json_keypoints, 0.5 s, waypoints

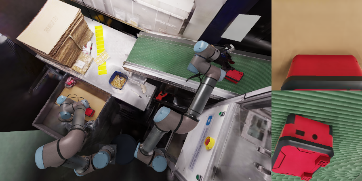R 708 -671 1233, -19 -90 -39, 98 -18 -5, 43. L 376 449 756, -20 -46 -86, 92 -40 0, 88. Camera 274 -37 2114, 24 2 -97, 6 -100 -1
{"right": {"points": [730.3, -563.3, 1280.2, 676.7, -665.5, 1234.6, 738.6, -677.0, 1231.2]}, "left": {"points": [400.5, 505.0, 859.7, 425.4, 427.9, 756.1, 326.8, 470.9, 756.2]}}

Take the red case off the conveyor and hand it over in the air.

{"right": {"points": [731.7, -565.3, 1279.1, 677.7, -667.2, 1233.5, 738.9, -679.0, 1230.2]}, "left": {"points": [400.4, 504.7, 859.2, 425.3, 427.7, 755.5, 326.7, 470.7, 755.7]}}
